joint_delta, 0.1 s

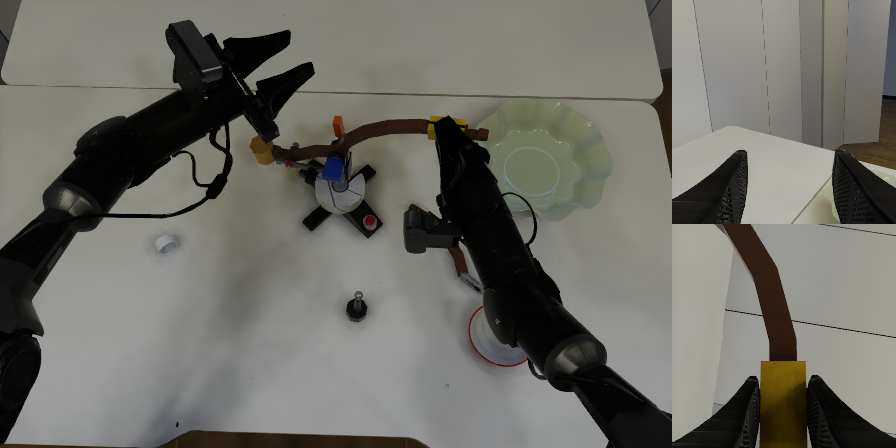R joints 22 100 -54 5 -37 -103, 467 -114 274, 93 36 -8, 2 16 99, 22. L joints -11 113 -86 64 -48 -52, 522 70 332, 62 -79 5, -78 -62 -5, 42. Camera 106 -16 863, 38 3 -93, 9 -100 0

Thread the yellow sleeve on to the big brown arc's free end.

R502495503510506492498 L500500500500500500501
